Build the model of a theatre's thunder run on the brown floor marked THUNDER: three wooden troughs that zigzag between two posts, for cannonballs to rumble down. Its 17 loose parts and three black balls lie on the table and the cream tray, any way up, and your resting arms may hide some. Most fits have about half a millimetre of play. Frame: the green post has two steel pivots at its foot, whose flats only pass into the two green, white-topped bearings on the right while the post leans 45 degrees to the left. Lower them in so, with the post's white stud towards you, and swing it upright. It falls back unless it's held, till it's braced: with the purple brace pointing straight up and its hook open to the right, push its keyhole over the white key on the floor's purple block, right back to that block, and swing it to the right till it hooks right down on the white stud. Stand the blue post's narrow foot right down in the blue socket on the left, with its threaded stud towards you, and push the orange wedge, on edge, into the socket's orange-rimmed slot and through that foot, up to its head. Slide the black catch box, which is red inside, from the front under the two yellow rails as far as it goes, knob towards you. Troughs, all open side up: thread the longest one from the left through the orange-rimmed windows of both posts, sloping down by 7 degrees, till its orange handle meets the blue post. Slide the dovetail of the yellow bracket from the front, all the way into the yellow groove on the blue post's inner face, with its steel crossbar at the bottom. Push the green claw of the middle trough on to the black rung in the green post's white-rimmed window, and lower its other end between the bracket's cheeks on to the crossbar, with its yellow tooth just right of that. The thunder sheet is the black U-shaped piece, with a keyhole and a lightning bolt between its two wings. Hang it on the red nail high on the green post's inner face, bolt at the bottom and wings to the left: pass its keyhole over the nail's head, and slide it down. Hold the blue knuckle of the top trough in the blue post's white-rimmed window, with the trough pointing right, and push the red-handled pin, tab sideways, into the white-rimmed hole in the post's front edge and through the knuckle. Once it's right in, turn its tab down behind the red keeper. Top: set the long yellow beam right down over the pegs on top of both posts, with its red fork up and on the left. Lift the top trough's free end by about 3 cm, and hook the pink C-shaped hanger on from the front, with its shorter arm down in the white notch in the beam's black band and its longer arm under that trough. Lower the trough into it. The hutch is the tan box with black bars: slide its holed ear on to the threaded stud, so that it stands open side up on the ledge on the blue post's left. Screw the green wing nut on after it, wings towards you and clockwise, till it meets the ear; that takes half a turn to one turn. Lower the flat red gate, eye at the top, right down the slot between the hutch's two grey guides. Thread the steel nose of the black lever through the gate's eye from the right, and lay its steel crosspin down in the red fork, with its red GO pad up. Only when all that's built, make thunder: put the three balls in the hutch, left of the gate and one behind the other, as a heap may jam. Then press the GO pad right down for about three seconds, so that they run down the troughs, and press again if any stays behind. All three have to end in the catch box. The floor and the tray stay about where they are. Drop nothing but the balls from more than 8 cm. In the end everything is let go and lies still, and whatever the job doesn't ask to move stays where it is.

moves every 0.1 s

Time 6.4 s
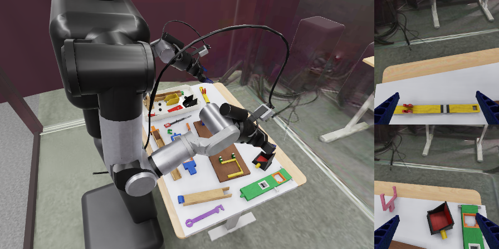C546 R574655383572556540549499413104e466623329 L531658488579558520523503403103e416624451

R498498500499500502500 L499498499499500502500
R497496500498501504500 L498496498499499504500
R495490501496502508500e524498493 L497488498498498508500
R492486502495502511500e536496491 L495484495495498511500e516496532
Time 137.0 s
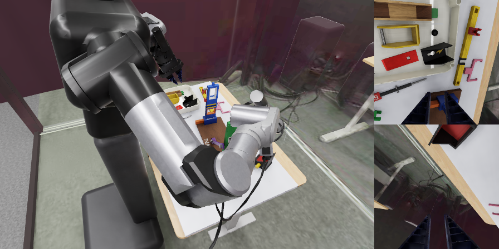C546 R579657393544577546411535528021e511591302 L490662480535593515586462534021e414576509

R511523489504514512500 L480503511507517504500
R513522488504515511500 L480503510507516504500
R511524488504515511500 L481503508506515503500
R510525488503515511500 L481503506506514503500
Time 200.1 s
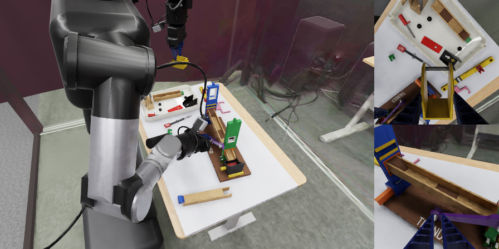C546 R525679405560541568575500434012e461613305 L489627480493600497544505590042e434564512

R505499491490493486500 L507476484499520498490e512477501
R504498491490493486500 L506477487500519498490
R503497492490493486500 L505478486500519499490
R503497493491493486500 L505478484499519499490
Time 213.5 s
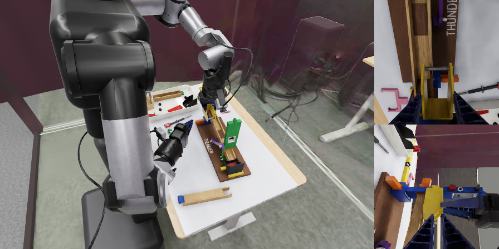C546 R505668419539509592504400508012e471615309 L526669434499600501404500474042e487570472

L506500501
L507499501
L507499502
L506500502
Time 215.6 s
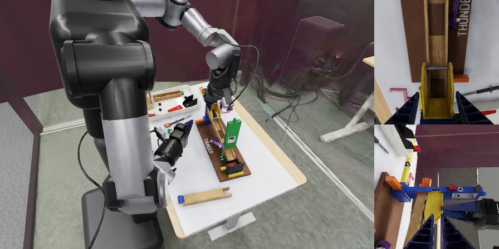C546 R505668419539509592504400508012e471615309 L532669435499600501404500474051e488570469

hold
hold
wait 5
L500497500
L500494500
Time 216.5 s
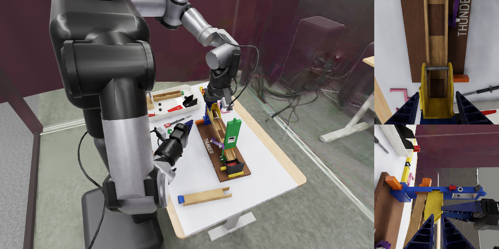C546 R505668419539509592504400508012e471615309 L532668435499600501403500474051e489570470

L500485501
L499479500
L493475496499499500500
L485474493498499501500
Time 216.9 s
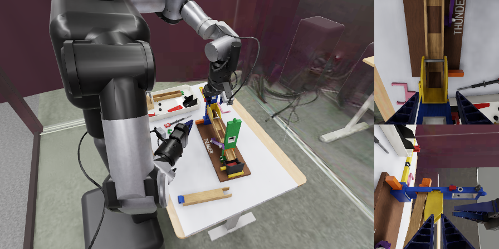C546 R505668419539509592504400508012e471615309 L530660434499600500404499473051e488565473

L476479489496497501500
L470485486495495501500
L473491487495497501500
L472497486493494502500
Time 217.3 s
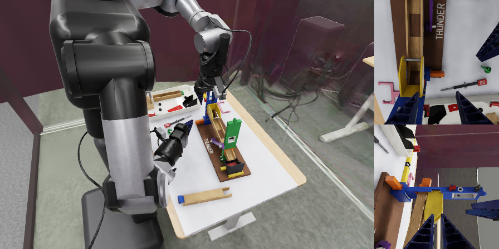C546 R505668419539509592504400508012e471615309 L520654429498600494406496466051e485562479

L468501486490489502500
L475502490493493502500
L480505494493492502500
L480507493490487501500
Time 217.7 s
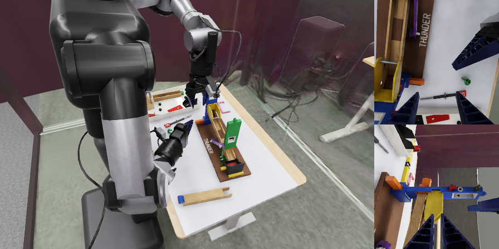C546 R505668419539509592504400508012e471615309 L511655425498598481412490454051e480563487

L479510499490484502500
L482510501491484502500
L486512507493483501500
L487512510493483501500
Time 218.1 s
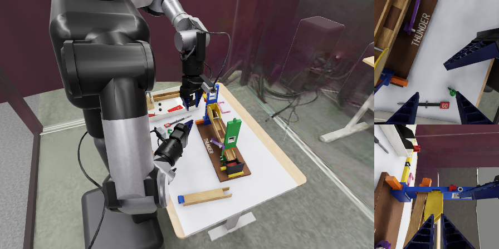C546 R505668419539509592504400508012e471615309 L505659426503595469426482436051e470567496

L487513516494483502500
L488514520495482502500
L488515524497481502500
L487516527498482502500
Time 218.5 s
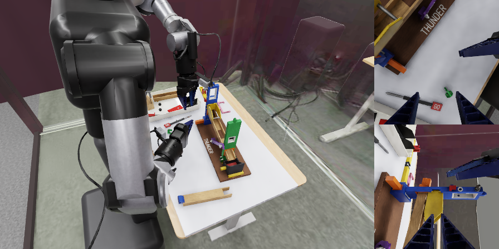C546 R505668419539509592504400508012e471615309 L502664435511593465445476420051e459569503

L487516530498482502500
L487516532499482502500
L490511521500489502500
L489511520501490502500
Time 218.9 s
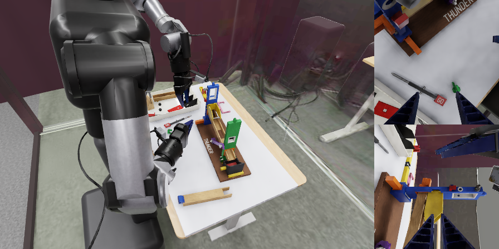C546 R505668419539509592504400508012e471615309 L498669446516593467463475410051e449568507

L489512527501487501500
L487512527501488502500
L487511525501489502500
L487512529502487502500
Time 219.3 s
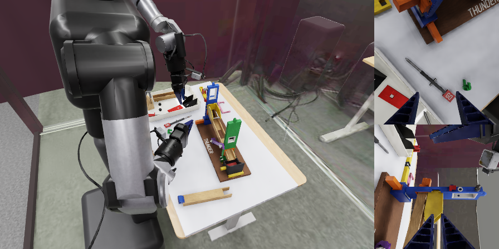C546 R505668419539509592504400508012e471615309 L494673456520594472480476405051e442568510

L485513531503487502500e478501504
L484512530503488502500e479501504
L484511532504488502500
L484511533504488502500
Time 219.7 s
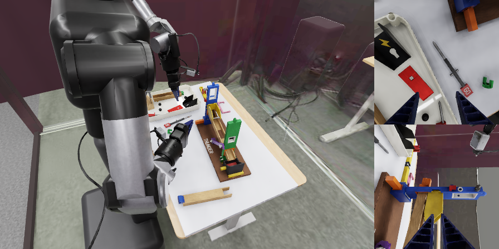C546 R505668419539509592504400508012e471615309 L489678468522595480497480402051e435567511

L483510532504489502500
L481510533505489502500
L481509532505489502500
L480509532505489502500
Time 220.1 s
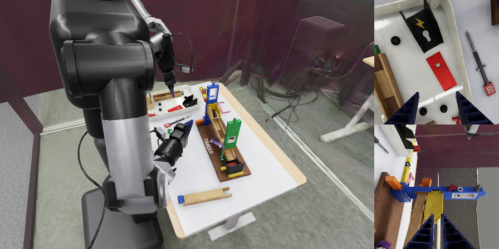C546 R505668419539509592504400508012e471615309 L482681481523597490513486402051e429565512

L480509532505489502500
L481508529505490502500
L487505519503494501500
L489505515503495501500
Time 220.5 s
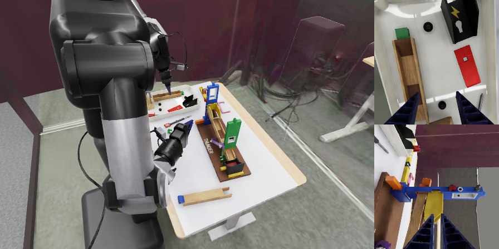C546 R505668419539509592504400508012e471615309 L476684490522598497524492403051e425564512

L489506515504495501500
L488506515503495502500
L490505513502496502500
L492504511502496501500
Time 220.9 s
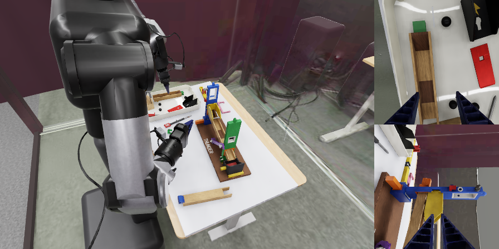C546 R505668419539509592504400508012e471615309 L473686495521598502530496405051e424565512

L493503509502497501500
L495502507
L495503507502498501500
L494504506502497501500
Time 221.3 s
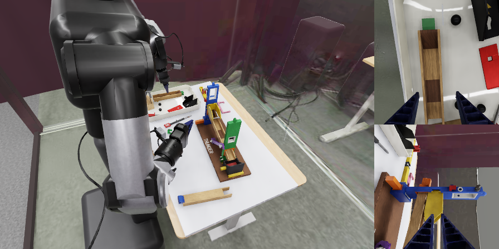C546 R505668419539509592504400508012e471615309 L471687498520598505533498406051e423565512

L494505505502497501500
L496504504
L497503502
L498502501
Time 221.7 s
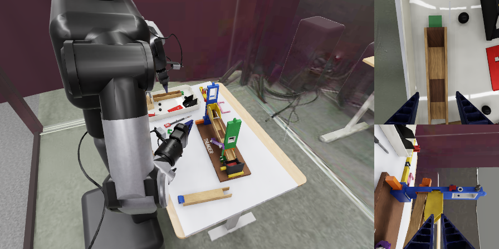C546 R505668419539509592504400508012e471615309 L470688499519598507535499406051e423566512

L498501500
hold
hold
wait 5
L502508501
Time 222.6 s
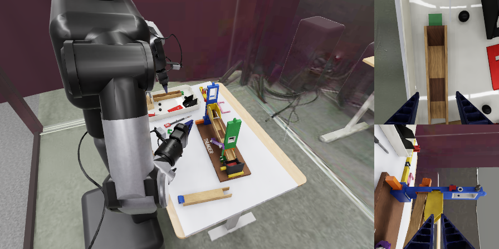C546 R505668419539509592504400508012e471615309 L470688499519598507535500406051e423566512

L503514502501499500500
L502515501
L500512501
L501510501
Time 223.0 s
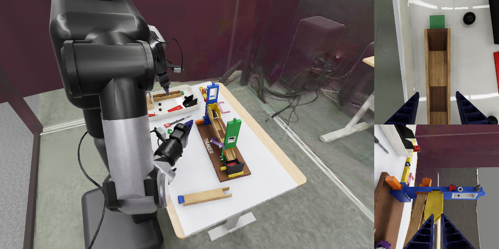C546 R505668419539509592504400508012e471615309 L471693499519598508536500407051e425571511

L501509500
L500508500
L500508500
L500508500
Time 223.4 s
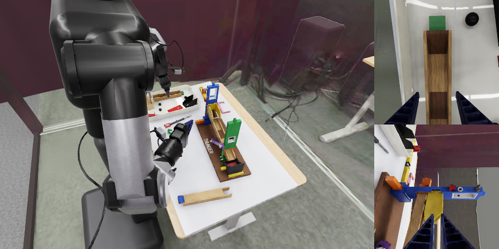C546 R505668419539509592504400508012e471615309 L472696500519598508536500407051e426573511

L500507499
L499505499
L498502499
L498501499
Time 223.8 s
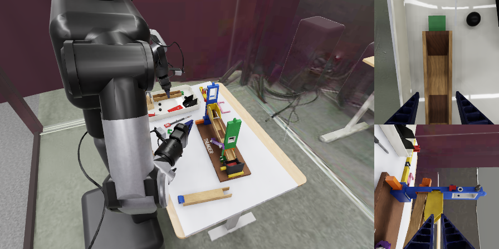C546 R505668419539509592504400508012e471615309 L472697500519598508536500407051e426574510

L498501499
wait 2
L499501499500500500460
L499501499500500500460
L499500499499500501462
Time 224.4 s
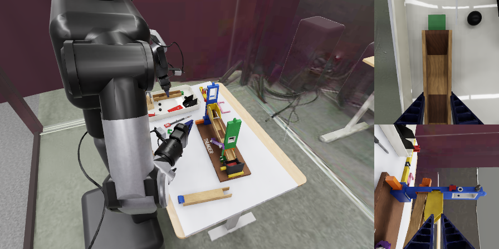C546 R505668419539509592504400508012e471615309 L472698500519598508536500407034e426574510

L499500499499500501466
L500500500500500500466
L500500500500500500466
hold
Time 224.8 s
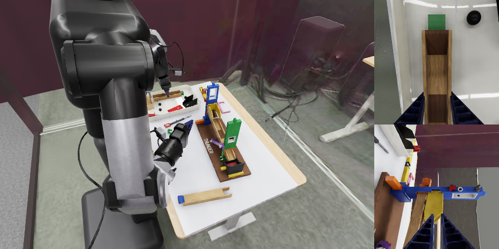C546 R505668419539509592504400508012e471615309 L472698500519598507536500407034e426574510

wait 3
R503500495500502500500 L500497500
R507499490500504500500 L500493500
R513498480500509500500 L500485501
R518497472500512500500 L500479501
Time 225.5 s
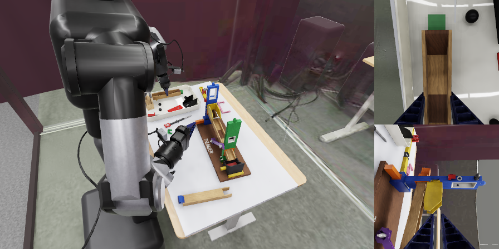C546 R509668413547509588505400507012e469615307 L471694500518598507536500407034e425571511

R513499479500508500500 L502484501
R514498478500508499500 L499484503501502499490
R518497473499512500500 L494480507
R518498470499512500500 L492478509500502500490
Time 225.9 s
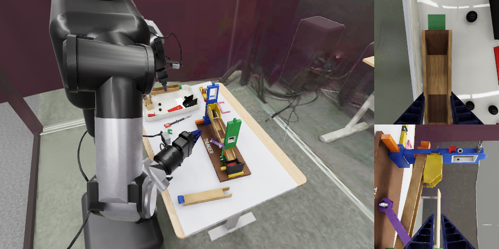C546 R515667403559509580505400507012e464613304 L469687502518598507534501406034e422564512

R518496471500512500500 L492475505500505500490
R519497468500513500500 L490471504500507501490
R518497470500512500500 L490471502500507501490
R518498471499512499500 L497470495500510500490
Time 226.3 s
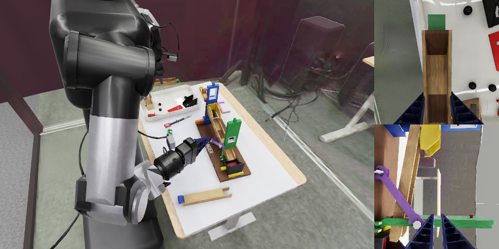C546 R523666390572509569506400507012e459611302 L465675503518598506525501403034e418553512

R519497469499513499500 L501469486500513501490
R518497471500512500500e495497497 L503470485500512501490
R516497474500511500500e498497497 L508472482500512501490
R515497476500509499500 L512473478501513501490
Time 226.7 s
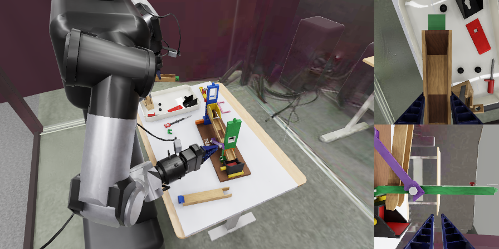C546 R530665379582509556507400506012e457610301 L466664496516599503507502400034e416546512

R514497477500509499500 L514474476500513500490
R510498483500507500500 L514476476500513500490
R506499490500505500500 L516477476500513500490
R505499492500503500500 L518478472500513500490
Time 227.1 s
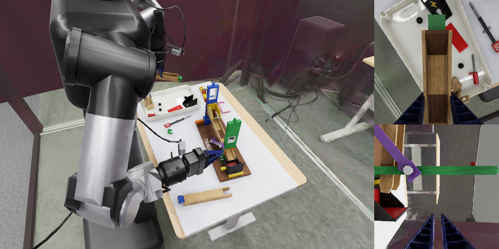C546 R533664373587509549507400506012e456609301 L470655487514599500489501401034e419544512

R503499494 L518479472500513500490
R501499497 L519481471500514500490
L520481472500514500490
L513488482500509500490
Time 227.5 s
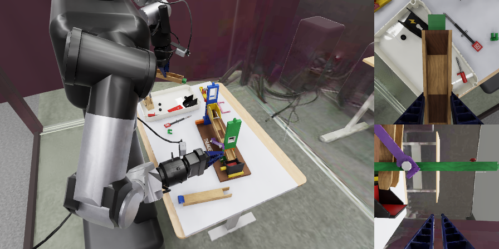C546 R534664372587509549507400506012e455609301 L477648476513599497472501404034e426547512

L513489483500508499490
L516487477500511500490
L521483470499513499490
L514489482500508499490
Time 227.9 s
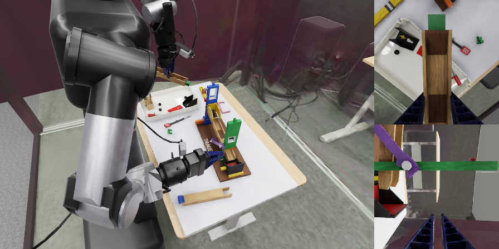C546 R534664372587509549507400506012e455609301 L482643467512599495459500409034e434550512

L514491483500508499490
L517489477500511500490
L523486472499513499490
L516491484500508499490
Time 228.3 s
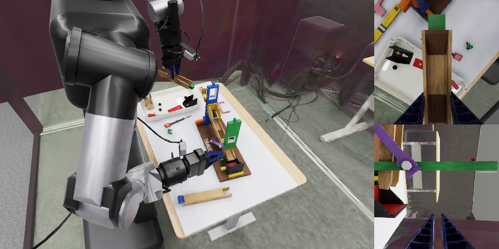C546 R534664372587509548507400506012e455609301 L488639458511599492446499416034e444553510

L516493484500507499490e522510494
L519492477500510500490
L523490470499513500490
L516493483500508499490
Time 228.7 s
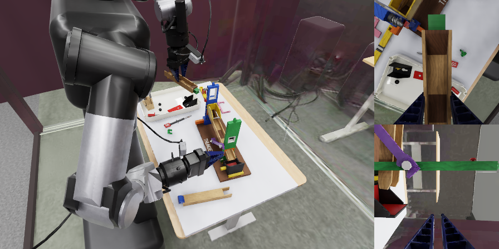C546 R534664372587509548507400506012e455609301 L494637449509599490435499424034e455556506

L517495484500507499490
L521495478500510499490
L525494471499512499490
L515496484499507500490
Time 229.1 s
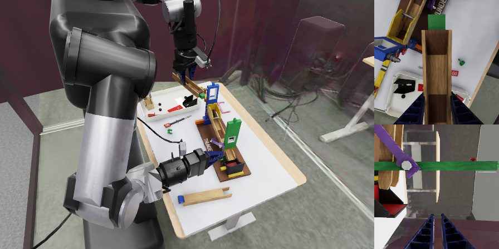C546 R534664372587509548507400506012e455609301 L502635440509599488425498434034e465558501

L516499485500507499490
L522500479500510499490
L526500473499512499490
L516500485500506500490
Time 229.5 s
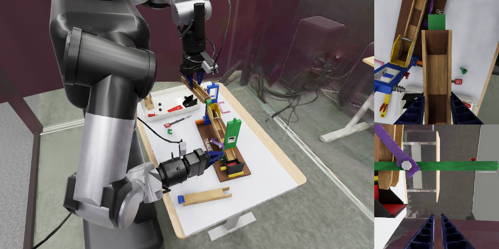C546 R534664372587509548507400506012e455609301 L510635432508599486417499445034e473560494

L516504486500506500490
L522508481499510499490
L527509477499511499490
L528513481499509499490
